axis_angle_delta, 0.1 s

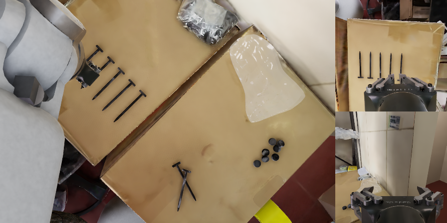R 420 -334 205, 93 27 -25, 27 -96 0, 102. L 648 223 68, 2 -9 -100, 67 74 -5, 13. Camera 596 150 729, -5 -12 -99, 1 -99 12

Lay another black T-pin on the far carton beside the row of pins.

left position: -4.9 -3.7 1.8; rotation: -0.16 -0.23 0.96 6.2; gripper: 1.3
